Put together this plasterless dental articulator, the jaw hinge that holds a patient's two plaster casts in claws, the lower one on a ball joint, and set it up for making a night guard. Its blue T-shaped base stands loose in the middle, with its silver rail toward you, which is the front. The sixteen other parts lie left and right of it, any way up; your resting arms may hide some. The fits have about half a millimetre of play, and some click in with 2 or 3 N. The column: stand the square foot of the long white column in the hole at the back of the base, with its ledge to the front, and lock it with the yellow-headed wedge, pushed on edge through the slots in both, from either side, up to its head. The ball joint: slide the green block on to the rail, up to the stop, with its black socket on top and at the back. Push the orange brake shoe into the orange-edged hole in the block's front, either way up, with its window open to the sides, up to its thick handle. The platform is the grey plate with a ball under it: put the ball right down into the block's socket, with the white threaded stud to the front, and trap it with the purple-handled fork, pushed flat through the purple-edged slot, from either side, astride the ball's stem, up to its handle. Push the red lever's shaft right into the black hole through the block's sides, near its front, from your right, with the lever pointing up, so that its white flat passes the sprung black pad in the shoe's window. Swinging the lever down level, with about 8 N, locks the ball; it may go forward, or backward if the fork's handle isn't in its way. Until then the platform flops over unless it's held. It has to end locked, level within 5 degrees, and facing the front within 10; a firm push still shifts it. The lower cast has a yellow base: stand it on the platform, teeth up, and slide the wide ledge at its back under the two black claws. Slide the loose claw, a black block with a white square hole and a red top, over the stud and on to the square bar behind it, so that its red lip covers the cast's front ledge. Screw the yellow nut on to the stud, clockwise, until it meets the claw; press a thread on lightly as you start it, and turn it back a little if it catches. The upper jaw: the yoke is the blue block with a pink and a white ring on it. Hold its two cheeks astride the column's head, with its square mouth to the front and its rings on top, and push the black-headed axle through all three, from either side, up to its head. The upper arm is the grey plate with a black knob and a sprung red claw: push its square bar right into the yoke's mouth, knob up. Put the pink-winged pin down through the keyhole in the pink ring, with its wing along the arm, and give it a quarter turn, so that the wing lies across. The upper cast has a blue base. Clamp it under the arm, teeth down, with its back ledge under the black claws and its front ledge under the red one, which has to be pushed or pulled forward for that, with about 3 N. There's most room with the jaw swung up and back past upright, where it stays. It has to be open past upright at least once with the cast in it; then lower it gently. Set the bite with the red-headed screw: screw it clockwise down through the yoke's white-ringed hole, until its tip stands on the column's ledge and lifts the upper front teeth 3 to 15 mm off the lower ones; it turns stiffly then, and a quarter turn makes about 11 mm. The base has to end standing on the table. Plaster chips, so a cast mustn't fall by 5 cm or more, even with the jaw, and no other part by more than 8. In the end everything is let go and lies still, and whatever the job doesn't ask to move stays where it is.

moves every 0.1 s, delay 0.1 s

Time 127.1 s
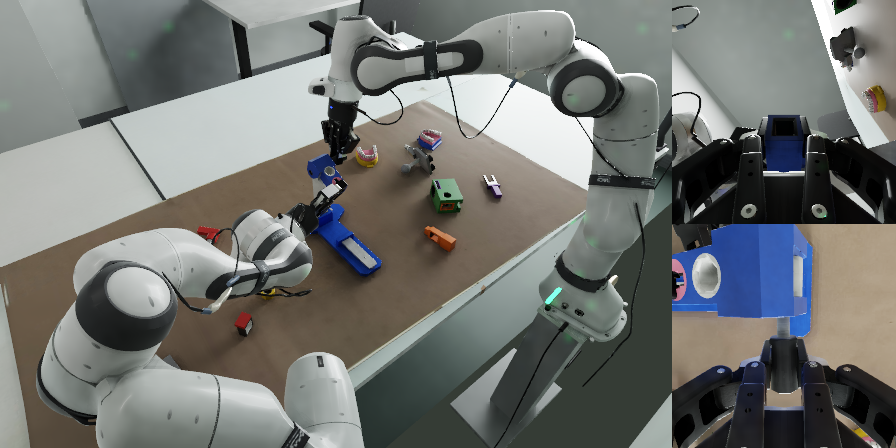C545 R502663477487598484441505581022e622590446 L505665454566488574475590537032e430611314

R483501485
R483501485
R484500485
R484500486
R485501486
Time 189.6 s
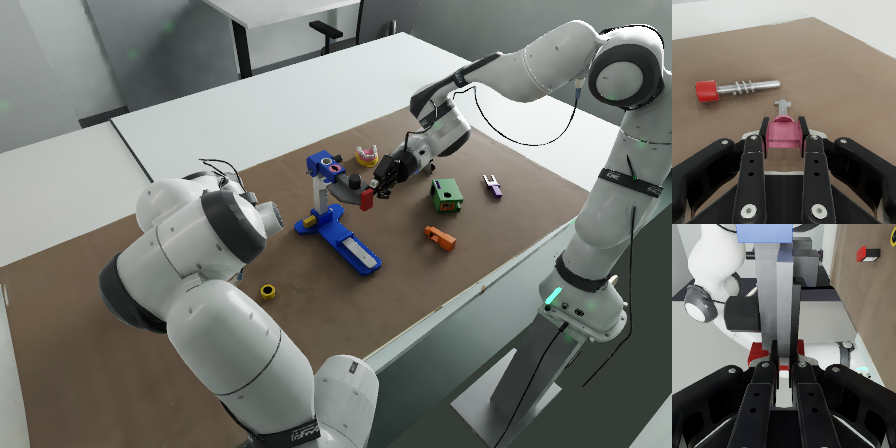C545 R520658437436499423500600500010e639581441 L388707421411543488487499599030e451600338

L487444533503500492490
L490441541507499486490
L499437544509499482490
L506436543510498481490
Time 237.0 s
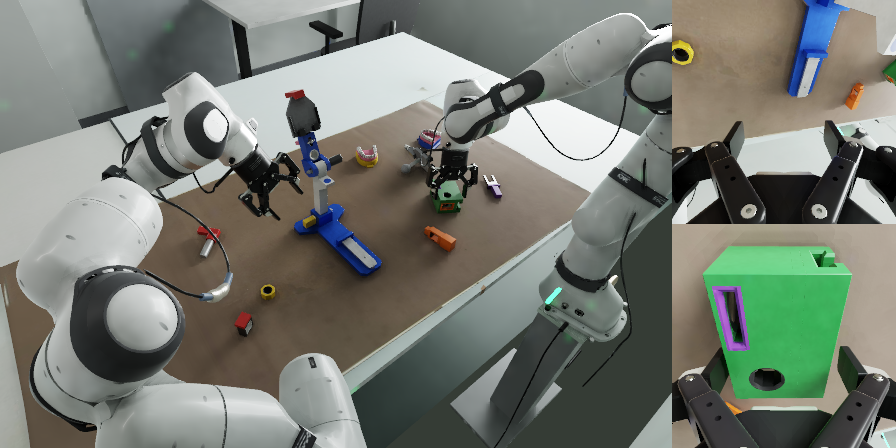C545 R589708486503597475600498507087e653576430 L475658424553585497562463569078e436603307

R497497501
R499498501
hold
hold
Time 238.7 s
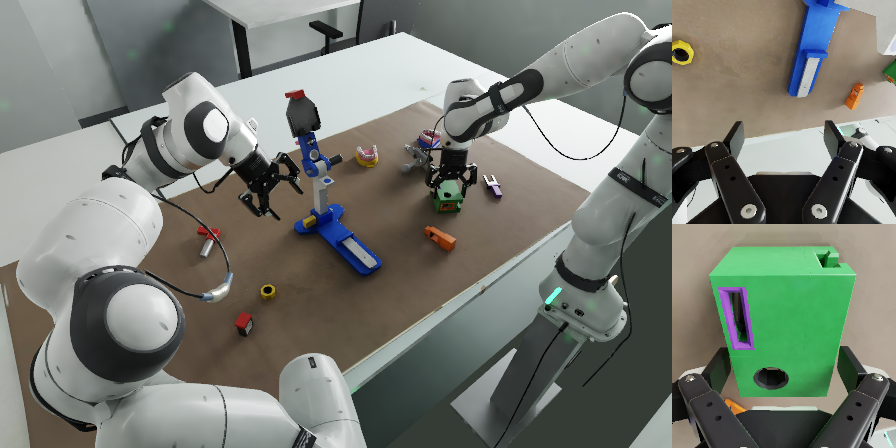C545 R589708486502597474600499506087e653576430 L475658424553585497562463569078e436603307

R500499500501500500460
R500499500501500500460
R500499500501500500460
hold
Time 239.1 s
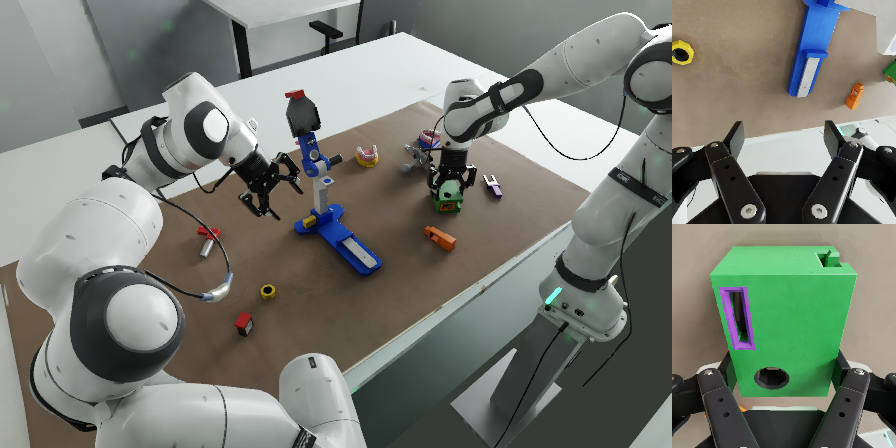C545 R588708486502597474600499506071e653576430 L475658424553585497562463569078e435603307

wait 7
Le490511501
Le481523502
Le472535504
L504497501501500497500e466546506
L504497501501500495500e463554507
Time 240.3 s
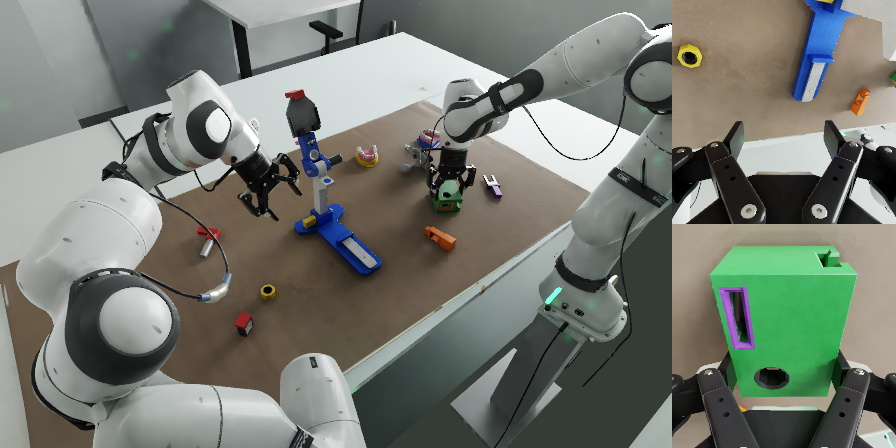C545 R588708486502597475600499506071e653576430 L475658424549587497564467570078e433606308

L503498500501500494500e466553508
L503499500501501495500
L502499500
hold
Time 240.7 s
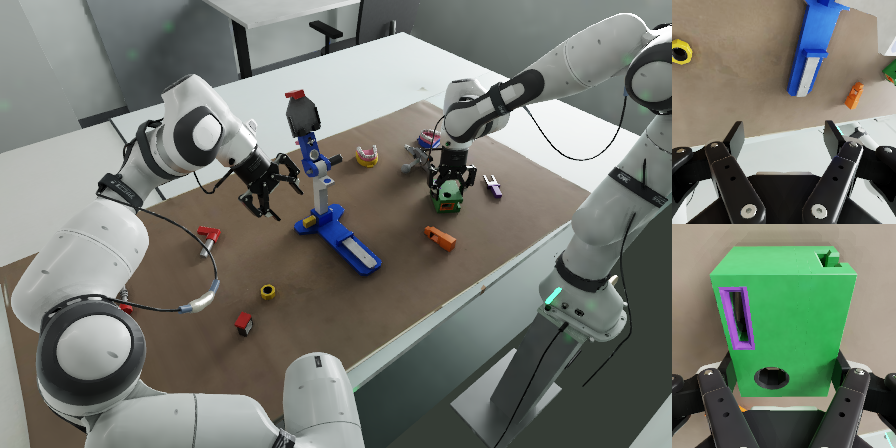C545 R588707486502597475600499506071e653576430 L476658424555583497561462569078e424620310

L498497500500500505500
L497497499500500507500
L497498500500500506500
L496502500499499505500
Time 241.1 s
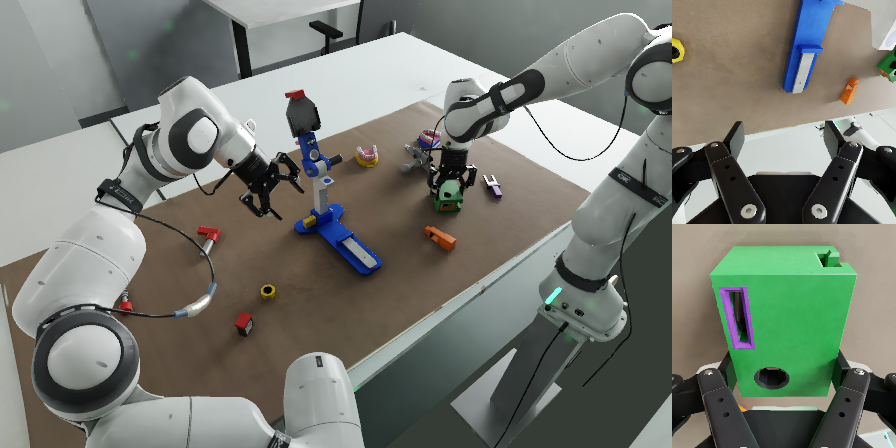C545 R589707486502597475600499506071e653576430 L476657424557582498561460568078e422624310

L496504500499499504500
L495504500
L496504500
L497503500
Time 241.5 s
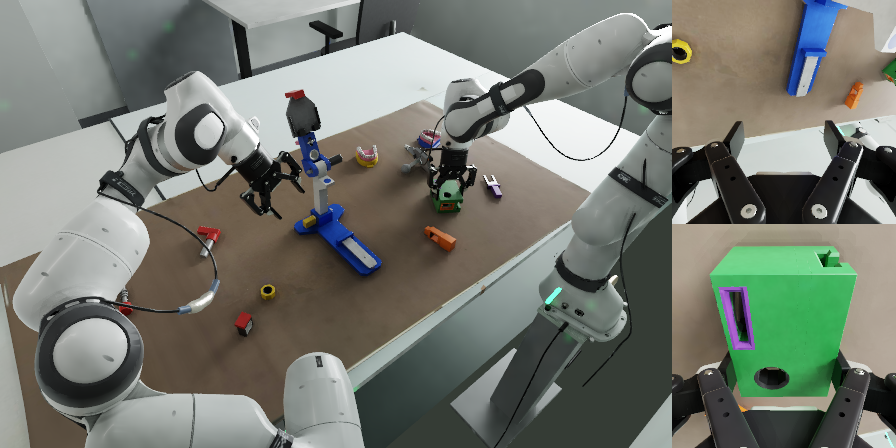C545 R589707486502597475600499506071e653576430 L476657424552585497563464569078e424620310

L499502500
hold
L503499501
L504499501
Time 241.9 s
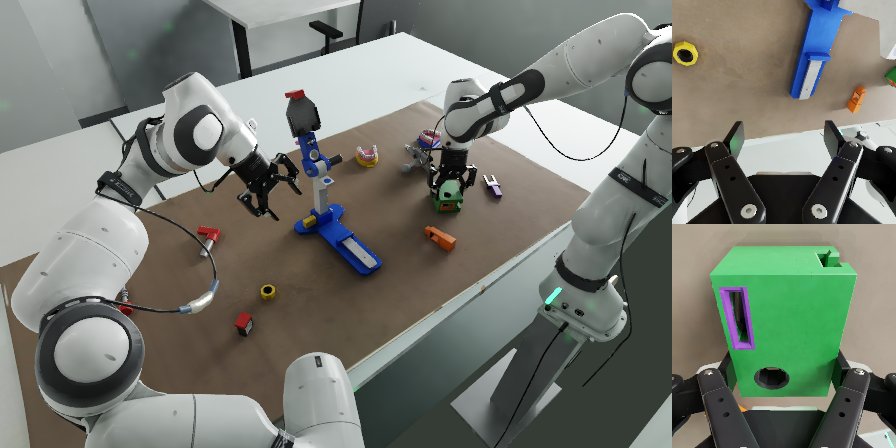C545 R589707486502597475600499506071e653576430 L475658424552586497562465570078e424620310

L504499500
L504499499
L504499499
L504499499
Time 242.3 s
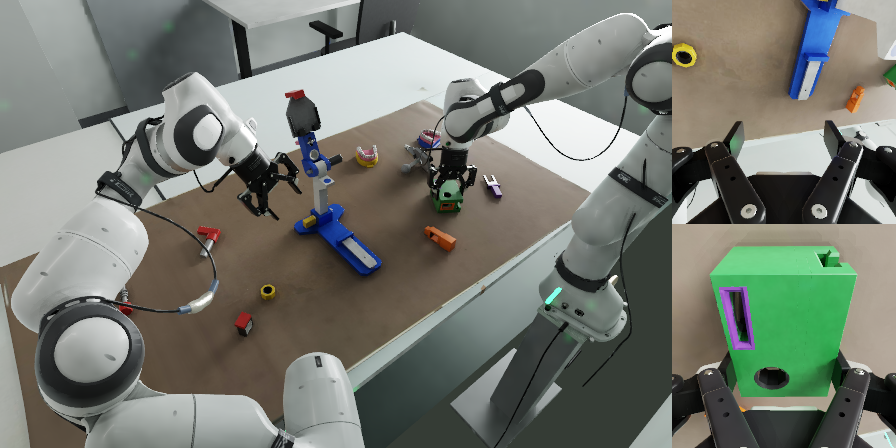C545 R589707486502597475600499506071e653576430 L475658425552585498562464569078e424620310

R500496500 L503485504
R500492500 L502471508
R500490500 L500468510
R500482500 L508468516
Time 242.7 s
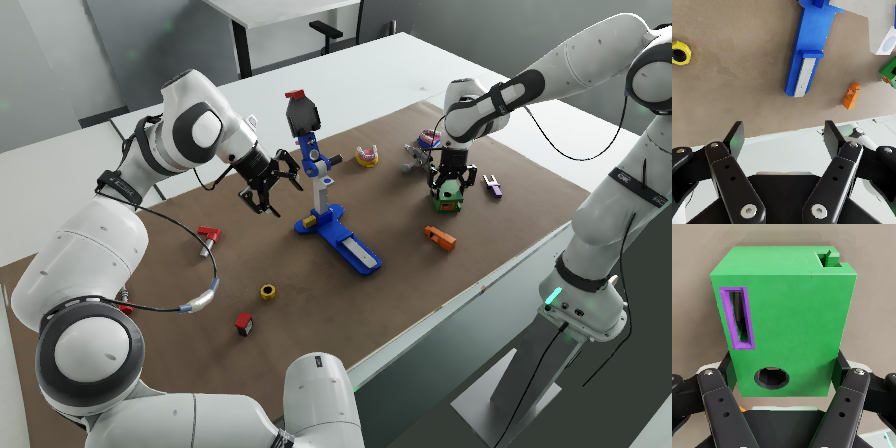C545 R589707486502597475600499506071e653576429 L476655425554584499562462569078e424619311

R500475500 L518470521
R500470501 L526472525497500502500
R498465500497499502490 L532476527496500503500
R497463499494498504490 L534481527496499503500
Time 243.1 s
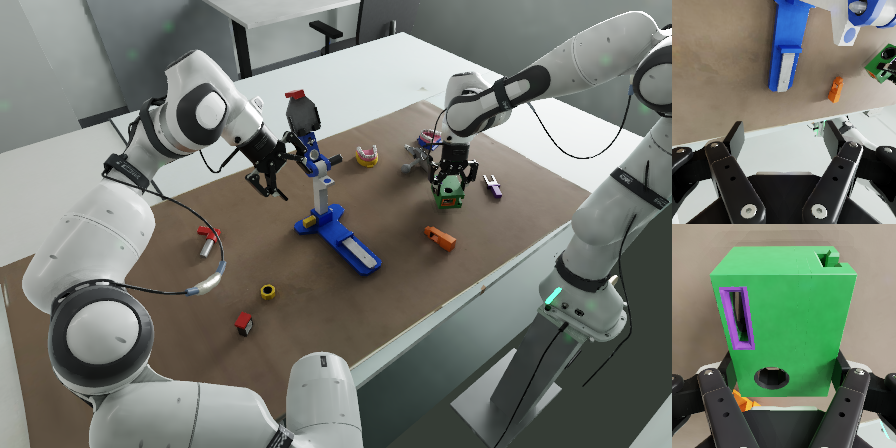C545 R589702486503597475600499506071e655575427 L482647431556583500562459566078e426618317

R495463498492497506490 L534485527496498503500
R490464495489495510490 L535489527496497503500
R484465491486493513490 L535491528497497502500
R481466489484493515490 L536493528497497502500
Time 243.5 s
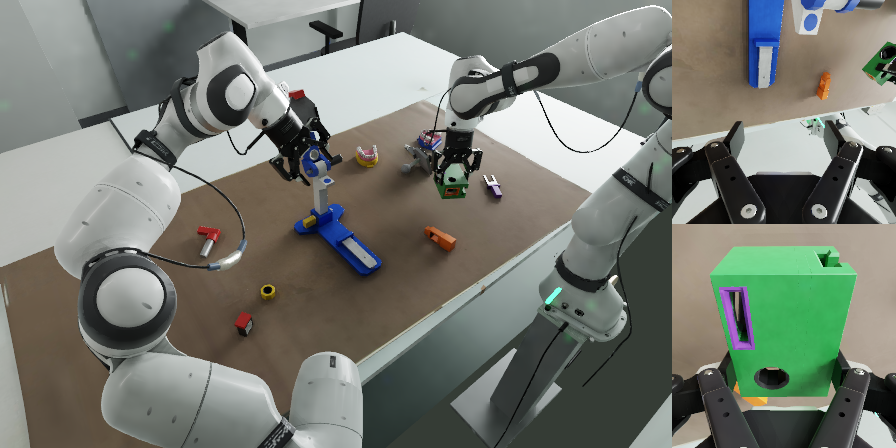C545 R589693486502596471600501508071e658575424 L493644437555584498564460566078e431615326

R477467487484492516490 L537495528497496502500
R474467486484493516490 L537498528497496502500
R472468485484493517490 L538499527497496502500
R469469484484493517490 L538503525498496502500
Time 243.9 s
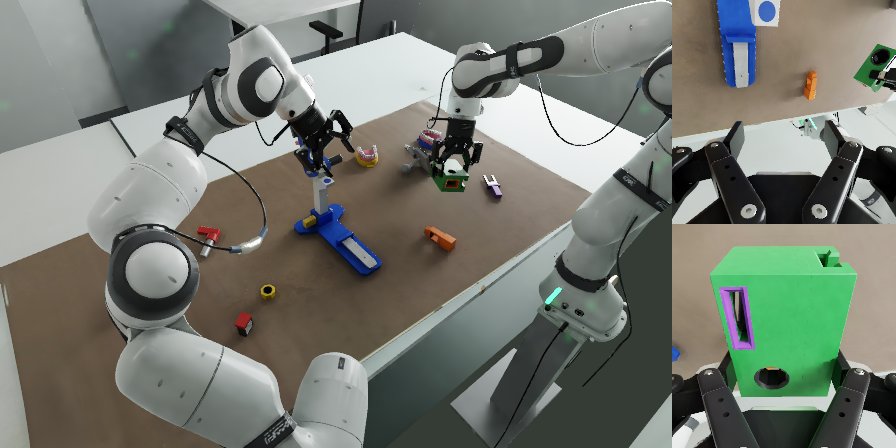C545 R585683482492590458598515513071e659575424 L507643446554584497564461566078e437613336

R467471484484493518490 L538506524498496502500
R466473485484493518490 L536508523498497502500
R462473482483492519490 L532512520498497502500
R459472480482492521490 L529515518498496503500
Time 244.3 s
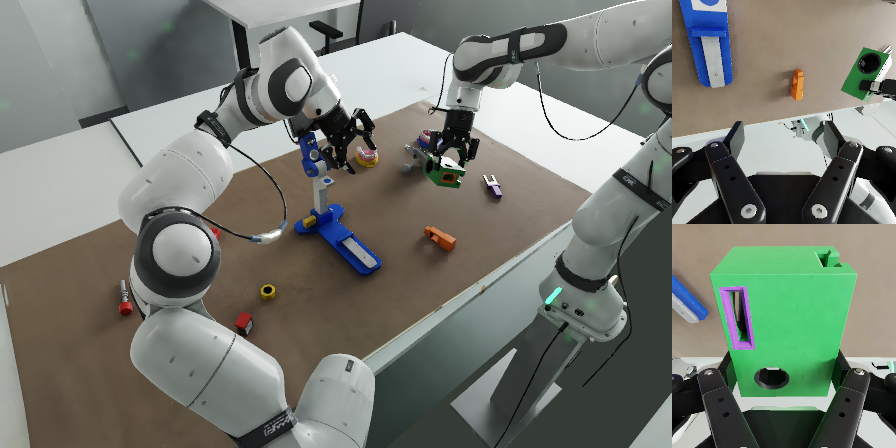C545 R579674476483583446594529516071e659575425 L520646451555583497564460566078e442613344

R463477484484494519490 L520513514498496503500
R462478483484494519490 L513512511499496503500
R460477481484495521490 L508512509499496504500
R464479483486495519490 L503510507499496504500
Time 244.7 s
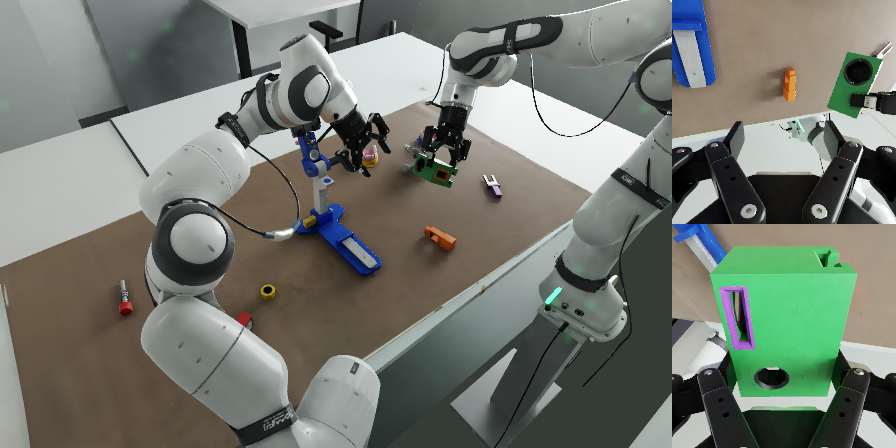C545 R571668470475572435588545516071e657575428 L529651454556583496564461566078e445614348

R462480481485496520490 L501508505499496504500
R460480478484496522490 L499505504499496504500
R465483482486497520490 L498503504500496504500
R464485480486497521490 L497503504500496504500
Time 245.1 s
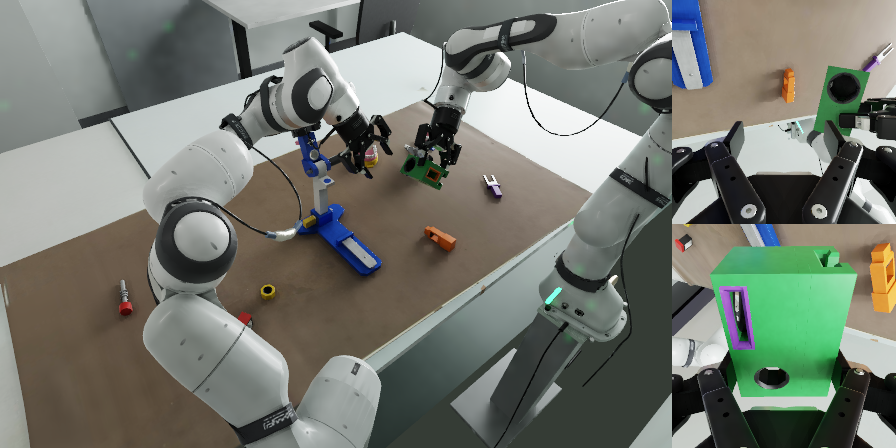C545 R562663462468559426579559513071e655576430 L530652455556583496564461566078e446614349

R464486478486498522490 L497503503500496504500
R468488481487498521490 L497503503499497504500
R472492481488499520490 L498503502500497504500
R475494483488500518490 L498502502500498503500
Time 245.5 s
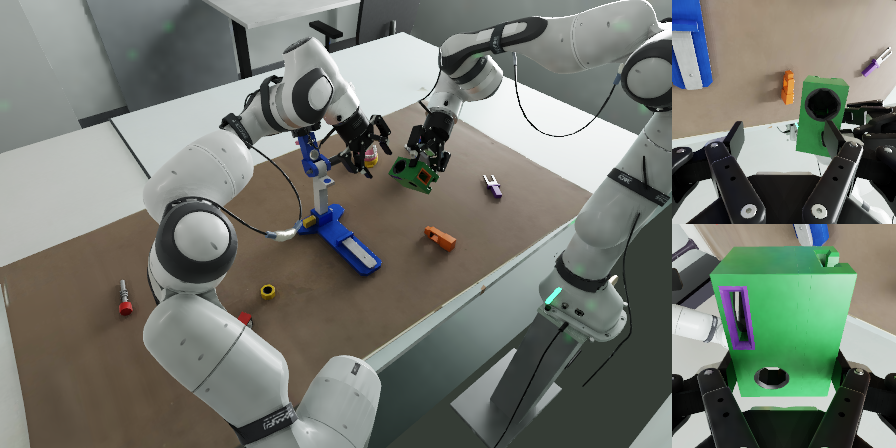C545 R555660455462546419569572509071e653576433 L529652455555583496563462568078e446614349

R477495484489500517490 L499501501
R479495486490501516490
R481495490492501514490
R483495492493501511490
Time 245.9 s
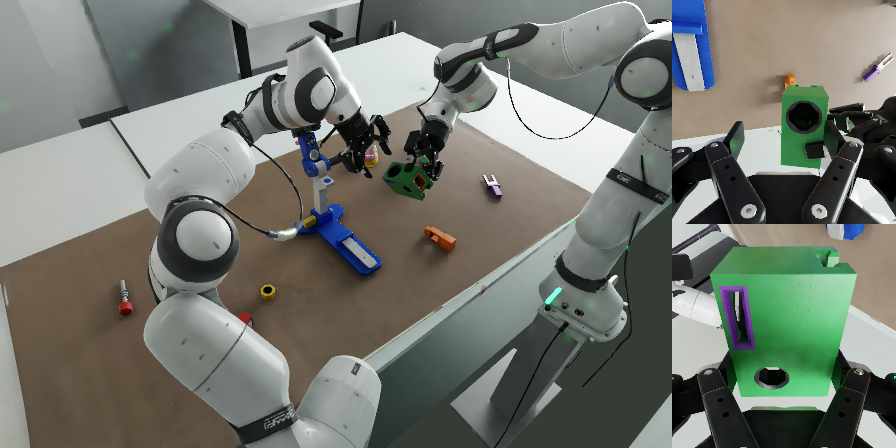C545 R551660450459536416561579504071e651577434 L529653456553585497563463569078e447614349

R485495494494502509490
R485495494495502509490
R485495494496502508490
R484496494496502508490
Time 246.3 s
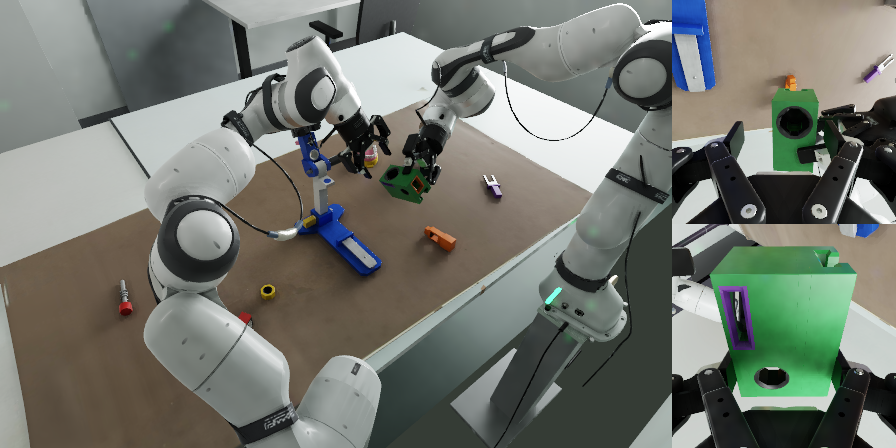C545 R549660447459532415558581503071e650577435 L529653456553585497563463569078e447613349

R485496495496502508490
R486497498497503507490
R487497501497503507490
R487497503497503507490
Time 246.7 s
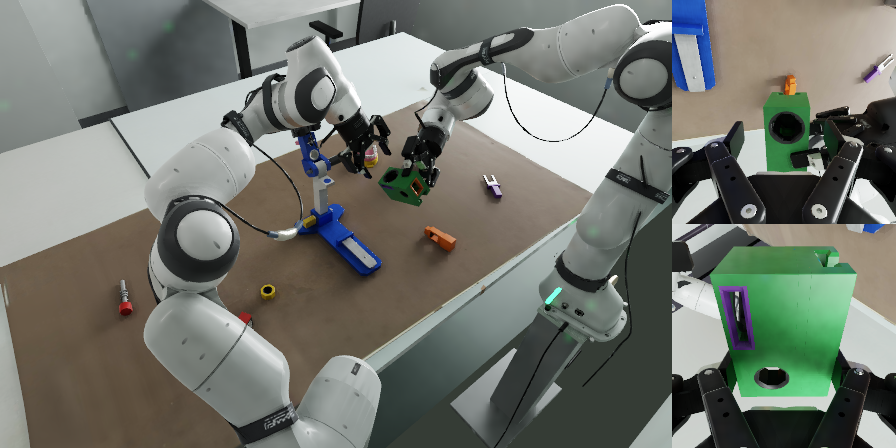C545 R548660445459531414557582502071e650577435 L529653456553585497563463569078e447613349

R487497503497503507490
R487497503497503507490
R490499503497503505490
R493500503498502503490
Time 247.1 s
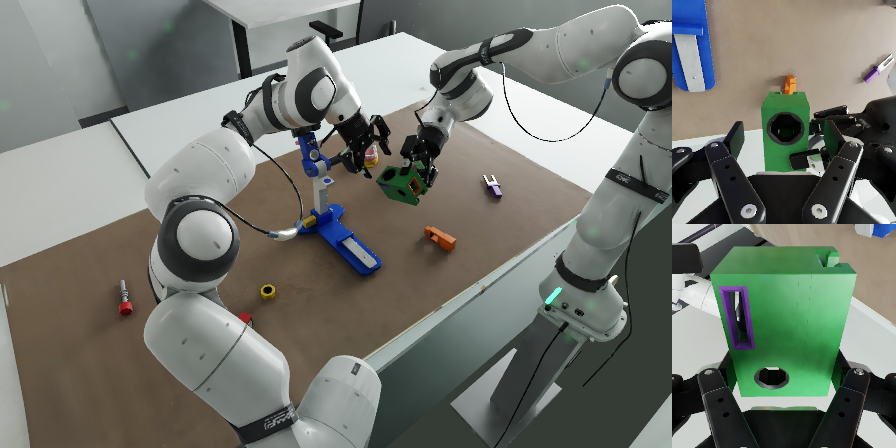C545 R547659445457528414554584500071e649577435 L529653456553585497563463569078e447613349

R496500502
R498499502
R500498501
R500497501
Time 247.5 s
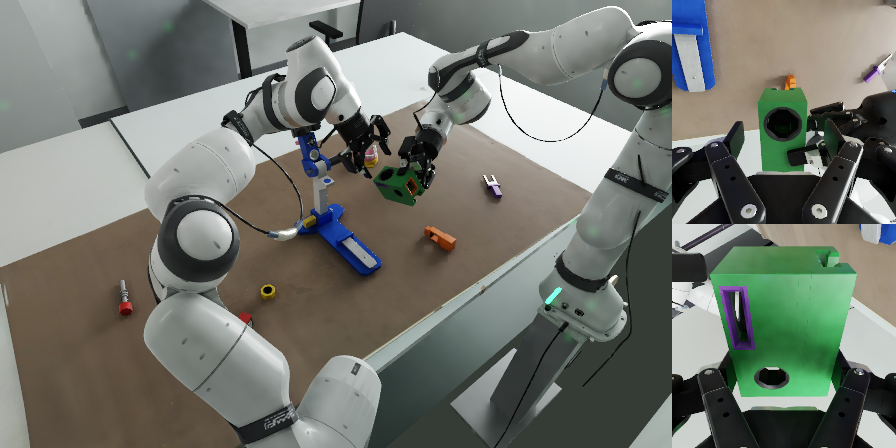C545 R545660446455526415553585498071e648577436 L529653456553585497563463569078e447613349

R500498501
R500498501
R501498501
R501498501
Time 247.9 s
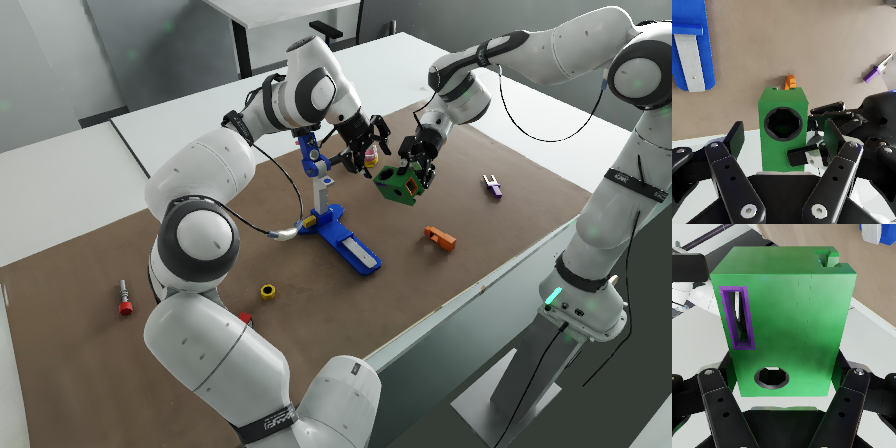C545 R545660446455526415552585498071e648577436 L529653456553585497563463569078e447613349

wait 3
R501499499
R501499499 L505507500
L509513499
L508514499
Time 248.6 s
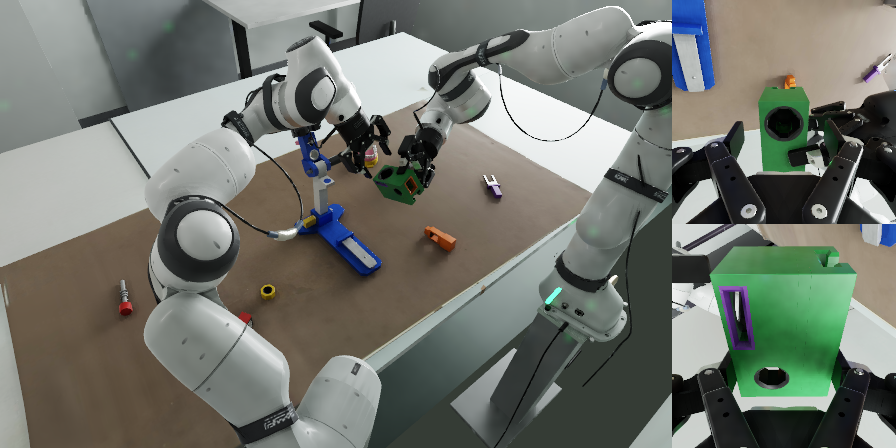C545 R545659446455526415552585498071e648577436 L530653456553585497563463569078e447614349

L509517499
L508517499
L507516500
L505513500499500501500
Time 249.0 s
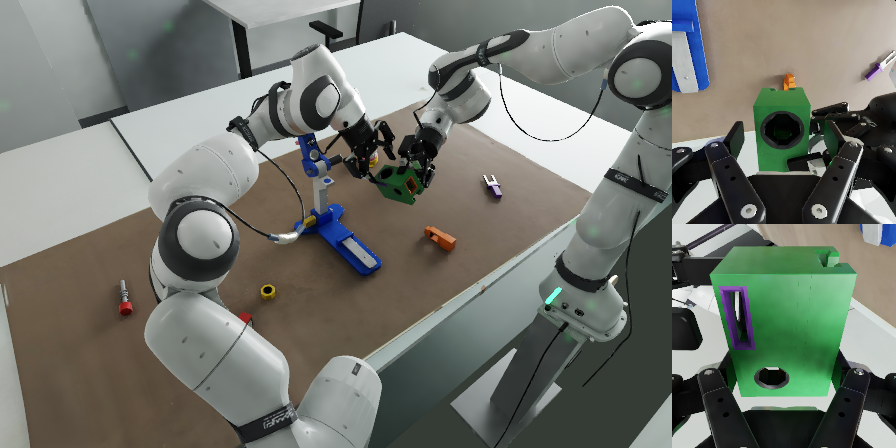C545 R545659446455526415552585498071e648577436 L532656455554584497563462568078e447615350

L504511500
L503511500
L502509501
L502510501
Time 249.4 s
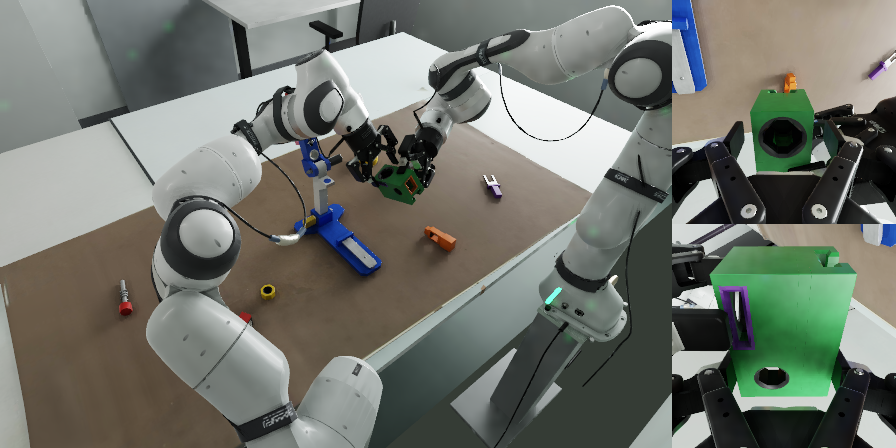C545 R545659446455526415552585499071e648577436 L534659455554584496563463568078e447616351

L503510500
L502510500
L501508500
L500506500
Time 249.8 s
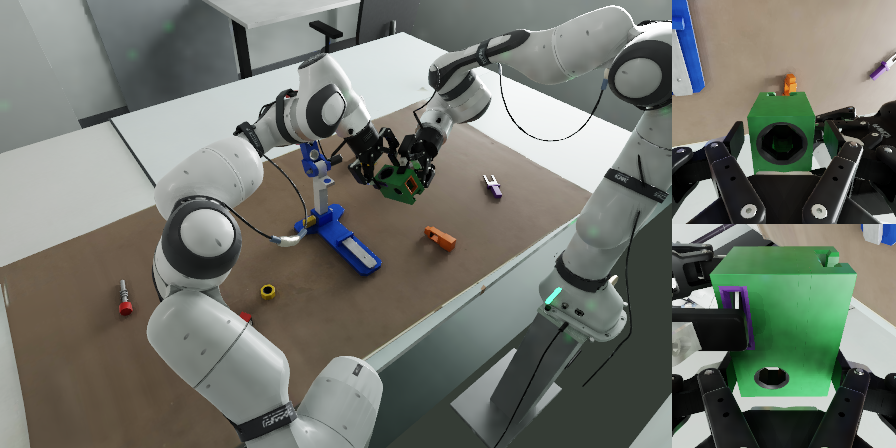C545 R545659446455526415552585498071e648577436 L536661455554584496564463567078e447616351

L499504501
L498504501
L499503500
L499502500
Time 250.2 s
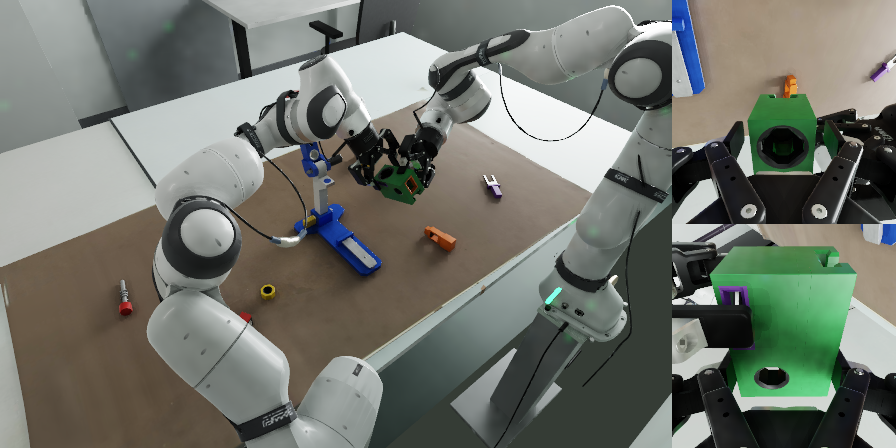C545 R545659446455526415552585498071e648577436 L535662455554584496564463568078e447616351

hold
hold
L499500500500500500460
L499500500500500500460
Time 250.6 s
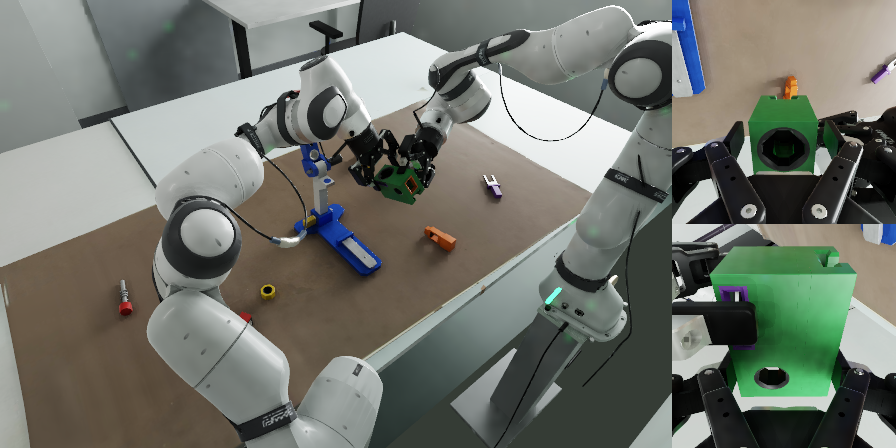C545 R545659446455526415552585498071e648577436 L535663455553585496563464568077e447616351

L499500500500500500460
L499500500500500500460
L500500500500500500460
L500500500500500500460
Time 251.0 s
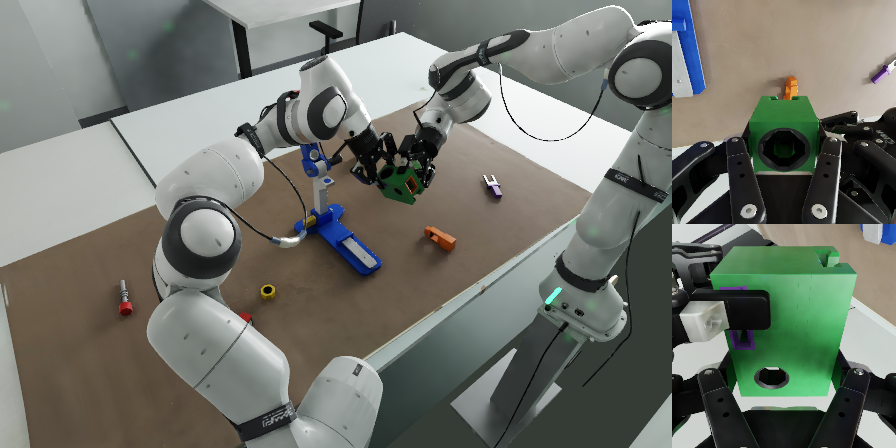C545 R545659446455526415553585498071e648577436 L535663455553585496563464568055e447616351

L500500500500500500460
hold
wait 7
R501501499500500500514
R501500499500500500512
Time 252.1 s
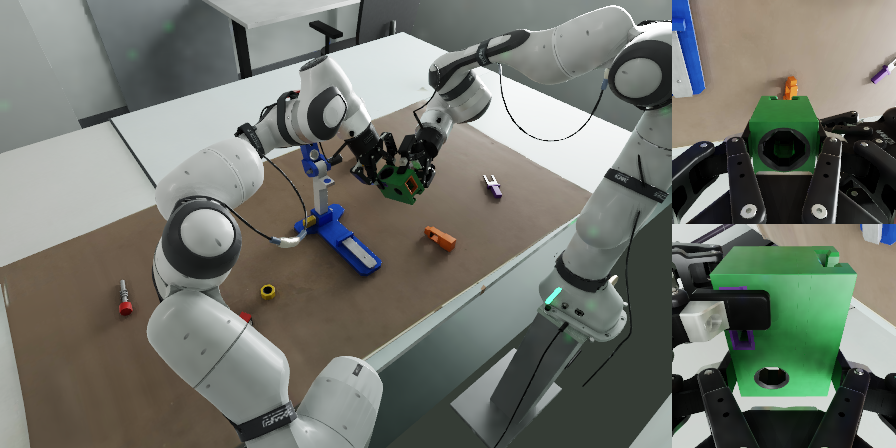C545 R545659446455526415553585498071e648577436 L535663455553585496563463568055e447616351

R501500499500500500512
R500501500500500500509
R500502501 L500497500
R499503501 L501495500
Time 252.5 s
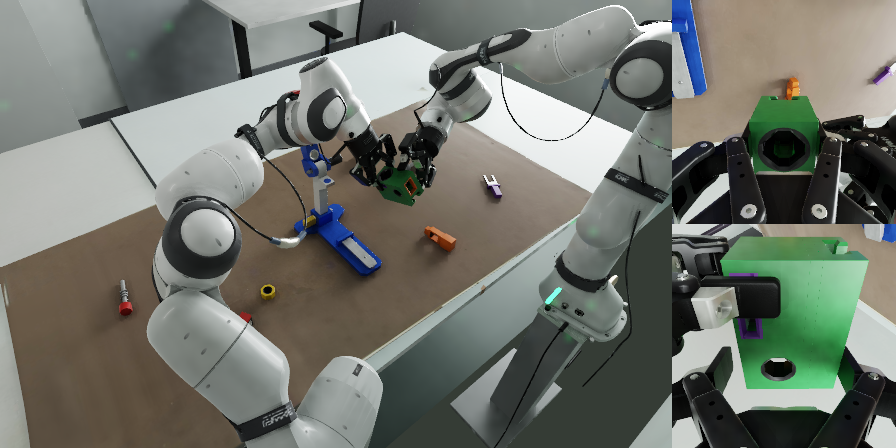C545 R545658446455526414552585499083e649577436 L535664455553585496563464569055e447616352

R499504501 L501495500
R499503501 L501495500
R498503502 L501496500
R498502502 L500497500
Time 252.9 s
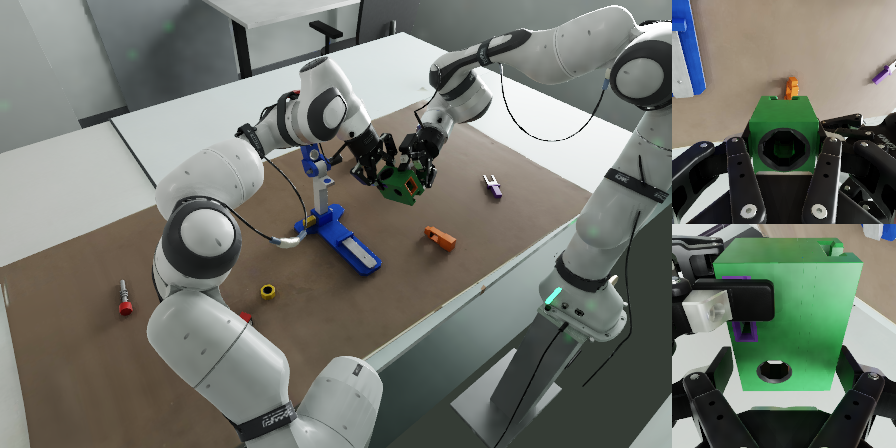C545 R546659445455526414553585499083e649577436 L535663455553585496563464569055e447616351

R498502502
R501500509
R505498515
R511494527
